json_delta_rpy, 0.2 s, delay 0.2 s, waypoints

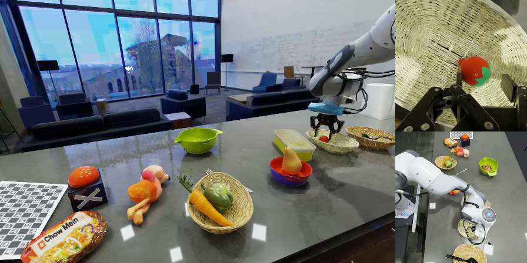R 610 -266 38, 1 1 -100, 95 31 1, 58. Camera 2 608 421, 88 -31 -35, -35 -93 -5

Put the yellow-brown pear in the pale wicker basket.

{"arm": {"position": {"x": -9.1, "y": 8.2, "z": 70.3}, "rotation": {"roll": -0.1, "pitch": 1.1, "yaw": -0.6}}}
